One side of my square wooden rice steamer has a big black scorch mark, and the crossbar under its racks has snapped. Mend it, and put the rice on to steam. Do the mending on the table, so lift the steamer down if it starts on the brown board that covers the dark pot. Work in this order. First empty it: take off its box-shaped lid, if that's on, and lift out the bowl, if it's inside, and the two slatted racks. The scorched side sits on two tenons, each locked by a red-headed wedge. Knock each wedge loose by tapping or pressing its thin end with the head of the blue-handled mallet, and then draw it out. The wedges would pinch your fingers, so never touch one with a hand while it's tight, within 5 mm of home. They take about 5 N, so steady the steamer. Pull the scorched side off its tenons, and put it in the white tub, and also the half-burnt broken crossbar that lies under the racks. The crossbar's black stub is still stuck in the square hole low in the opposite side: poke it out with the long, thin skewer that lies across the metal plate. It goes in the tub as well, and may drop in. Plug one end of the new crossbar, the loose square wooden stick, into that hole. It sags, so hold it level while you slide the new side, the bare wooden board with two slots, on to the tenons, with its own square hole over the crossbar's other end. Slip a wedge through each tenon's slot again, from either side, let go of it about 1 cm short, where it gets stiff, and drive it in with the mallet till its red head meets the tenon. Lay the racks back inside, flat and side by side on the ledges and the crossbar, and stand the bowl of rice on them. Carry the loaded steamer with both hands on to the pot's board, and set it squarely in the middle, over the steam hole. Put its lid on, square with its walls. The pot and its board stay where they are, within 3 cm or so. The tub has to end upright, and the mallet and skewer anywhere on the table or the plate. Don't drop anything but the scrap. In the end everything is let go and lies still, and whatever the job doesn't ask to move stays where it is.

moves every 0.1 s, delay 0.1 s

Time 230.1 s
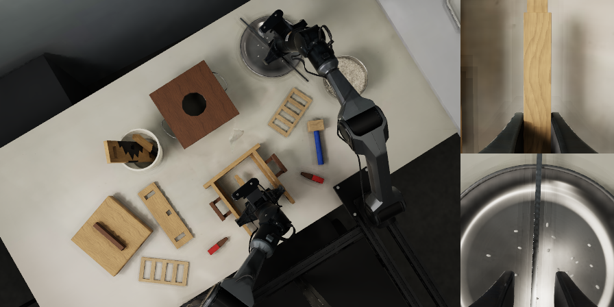C584 R531817367471591530569498572026 L516826250482596523579500561015

L501515502
L501514502
L500514501
L500514500
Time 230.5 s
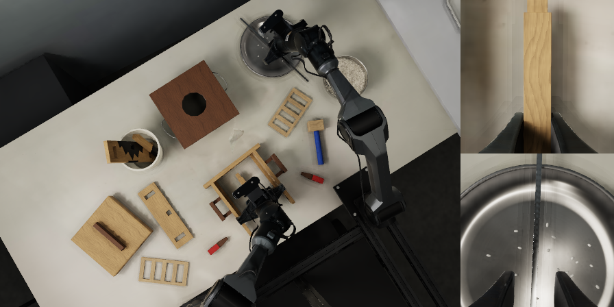C584 R531817367471591530569498572026 L517829252482595524579499561015

L499513499
L499511498
L498508497
L498508497
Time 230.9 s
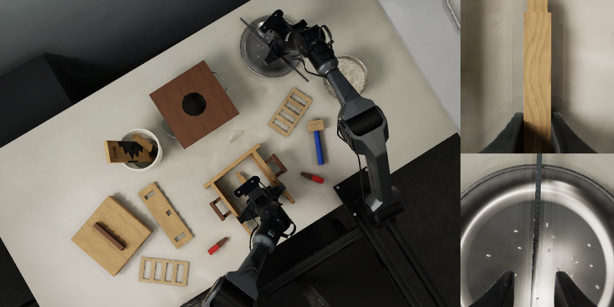C584 R531817367471591530569498572026 L517831252483595525579498561015

L497508496
L497507496
L497507496
L497507496
L497507496
L497507496
L498507497
L499505498
L499502499
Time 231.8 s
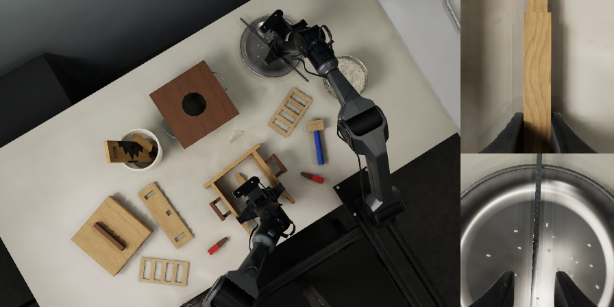C584 R531817367471591530569498572026 L517832252482595524579500561015

L500502499
L500502499
L499502499
L499502499
L499502499
L500502499
L500502499
L499502499
L500502499
L500502499499500501525
L500502499499500501525
L499502499499500500517
